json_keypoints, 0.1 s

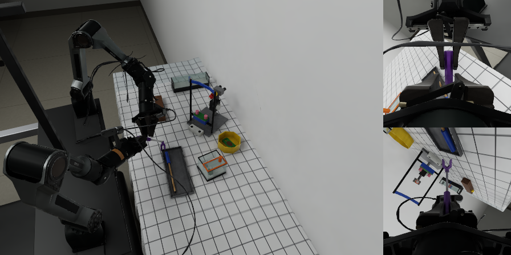R 203 -53 140, 66 69 -30, -71 44 -54, 13. L 229 -30 130, -16 -86 -48, -70 44 -56, 23. Camera 199 -694 836, 20 67 -72, 96 -28 0
{"right": {"points": [124.6, -135.8, 175.9, 214.9, -59.8, 148.7, 191.6, -45.4, 131.1]}, "left": {"points": [247.9, 73.9, 187.9, 213.9, -20.1, 118.0, 244.3, -39.1, 142.3]}}

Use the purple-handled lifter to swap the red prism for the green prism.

{"right": {"points": [124.6, -135.8, 175.9, 210.4, -57.0, 145.3, 196.1, -48.2, 134.5]}, "left": {"points": [250.6, 94.7, 198.3, 216.7, 1.2, 127.6, 247.8, -18.1, 151.9]}}
